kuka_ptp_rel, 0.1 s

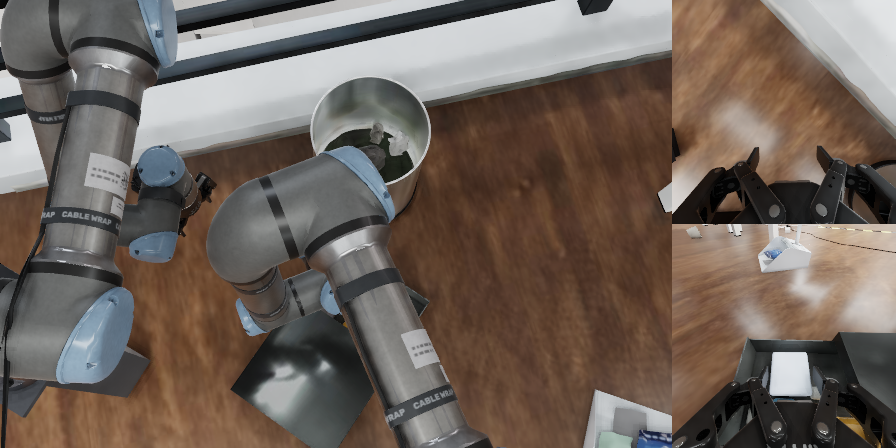R joints -38 -185 -90 -32 68 -207, 380 -173 43, -5 -67 -74, -100 7 1, 72. L joints -65 -180 -121 31 90 -61, 350 290 127, 0 -1 -100, 100 -9 0, 88. Camera 121 -185 1597, 24 13 -96, 49 -87 0

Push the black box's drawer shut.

R: PTP_REL {A1 0.17, A2 0.55, A3 -0.30, A4 -0.25, A5 0.10, A6 0.17}
R: GRIP(72.3)
L: GRIP(87.5)
